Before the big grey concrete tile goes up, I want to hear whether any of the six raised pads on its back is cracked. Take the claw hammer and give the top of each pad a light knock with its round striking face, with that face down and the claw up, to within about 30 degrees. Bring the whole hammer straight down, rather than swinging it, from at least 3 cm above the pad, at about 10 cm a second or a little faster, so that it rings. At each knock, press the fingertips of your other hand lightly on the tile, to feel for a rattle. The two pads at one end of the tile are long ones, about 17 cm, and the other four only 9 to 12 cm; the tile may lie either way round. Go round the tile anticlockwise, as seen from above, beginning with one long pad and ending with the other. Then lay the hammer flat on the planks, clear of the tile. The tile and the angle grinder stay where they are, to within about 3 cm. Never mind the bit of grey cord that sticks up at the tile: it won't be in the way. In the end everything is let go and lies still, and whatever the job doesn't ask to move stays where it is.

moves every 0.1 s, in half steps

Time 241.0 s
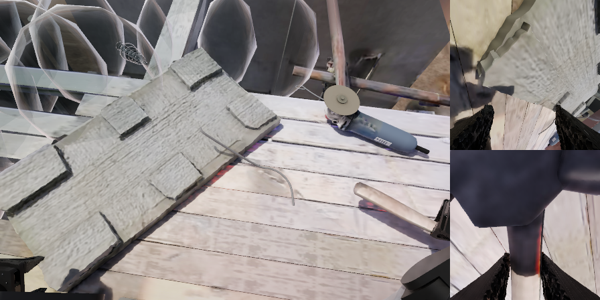C564 R623683285497600498447496415033 L407672261521584549498450587065

R504482502
hold
R501510502
R502510503
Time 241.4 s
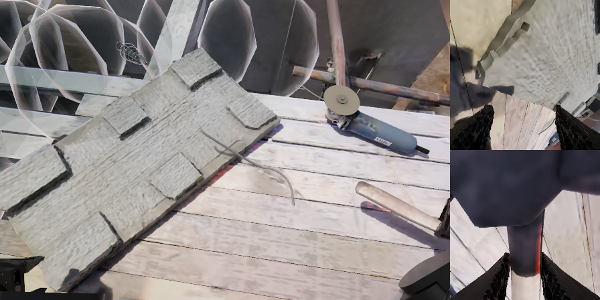C564 R623679285499600499448499415033 L407672261521584549498450587065

R503510505
R494504513504496500490 L500504500500500500485
R484498524506494499490 L500508500500500500485
R456484550515484493490 L500514500500500500477
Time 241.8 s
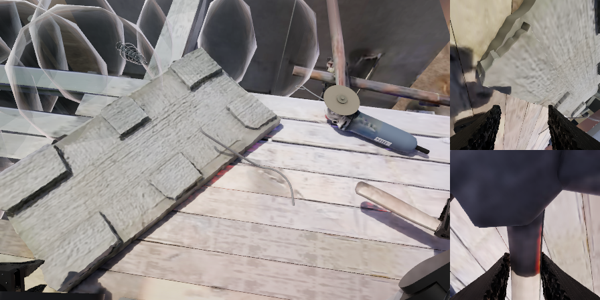C564 R622679285499600499449499414033 L407672261521584549498450587046

R430470570523478491490 L500522500500500500484
R394452595535468488490 L501530502500500500476
R378438607544464487490 L505538501500500500483
R369436608552464489490 L507542503499500498480
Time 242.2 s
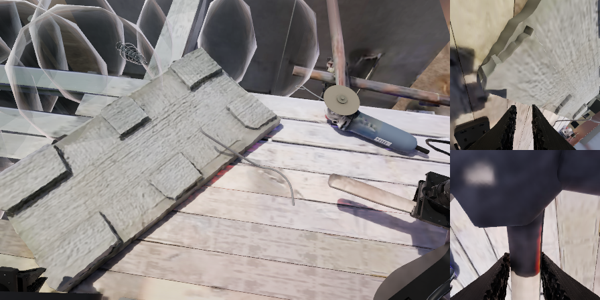C564 R606672296504599511466511407033 L406674261521585549498450587015

R367442609556464492490 L505542501499500498488
R362450605556462496490 L504542502500502500489
R362450605558462500490 L504540502
R358448605560460503490 L504538502
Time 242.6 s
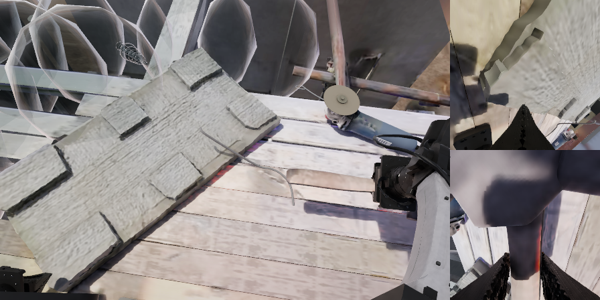C564 R585666306502596528486528405033 L406679262521585549498450587000

R355444604564460505490 L505536504
R350444603567458511490 L507532503
R344442602568456515490 L507530503
R338440599568454520490 L507526503
